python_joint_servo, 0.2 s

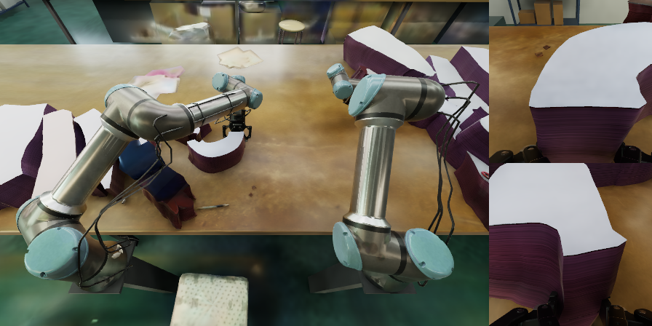R joints 81 -34 63 -112 -134 -81, 753 -648 25, -19 -68 -71, -96 27 0, 48. L joints 49 -27 42 -64 -118 -28, 521 31 22, -74 2 -67, 3 100 0, 69. Camera -112 -2 762, 58 0 -81, 0 -100 0
right.servo_j([1.413, -0.600, 1.102, -1.961, -2.343, -1.411])
right.gripper.move(0.048)
left.servo_j([0.864, -0.463, 0.727, -1.121, -2.064, -0.494])
left.gripper.move(0.069)

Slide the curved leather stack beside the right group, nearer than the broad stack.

right.servo_j([1.408, -0.594, 1.090, -1.960, -2.341, -1.409])
right.gripper.move(0.008)
left.gripper.move(0.029)
